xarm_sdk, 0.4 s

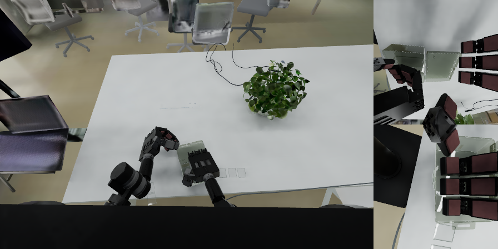R 410 -9 40, 13 82 -55, 66 -49 -57, 8, tips -18 94 159, -33 95 126, -37 117 105, -35 139 83. L 539 77 139, 61 -78 12, -45 -22 86, 59, tips -23 -98 157, -24 -155 168, -28 -181 147, -27 -199 118. Base. Camera 110 -2 933, 57 3 -82, 2 -100 -2
right.set_servo_cartesian([409.9, -8.6, 40.1, -133.8, -37.4, 20.9])
right.set_gripper_position(56)
right.move_thumb(-18.4, 94.0, 158.6)
right.move_index(-32.8, 95.1, 126.0)
right.move_middle(-36.6, 117.1, 104.8)
right.move_ring(-35.1, 138.6, 82.6)
left.set_servo_cartesian([539.3, 76.7, 139.4, 81.9, -29.3, 41.7])
left.set_gripper_position(414)
left.move_thumb(-23.1, -98.4, 156.8)
left.move_index(-24.5, -155.2, 168.3)
left.move_middle(-28.3, -180.6, 146.7)
left.move_ring(-27.3, -198.8, 118.4)
base.move(0.0, 0.0, 0.0)

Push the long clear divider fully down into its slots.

right.set_servo_cartesian([412.5, -17.3, 48.7, -135.9, -37.1, 22.2])
right.set_gripper_position(49)
right.move_thumb(-18.1, 93.9, 158.9)
right.move_index(-32.8, 95.5, 126.4)
right.move_middle(-36.1, 116.4, 104.2)
right.move_ring(-34.9, 138.2, 82.3)
left.set_servo_cartesian([539.3, 76.6, 139.5, 81.9, -29.3, 41.7])
left.set_gripper_position(410)
left.move_thumb(-23.3, -98.7, 156.0)
left.move_index(-24.8, -154.5, 167.7)
left.move_middle(-28.0, -181.0, 147.0)
left.move_ring(-27.0, -199.2, 118.7)
base.move(-0.3, 0.2, 0.0)
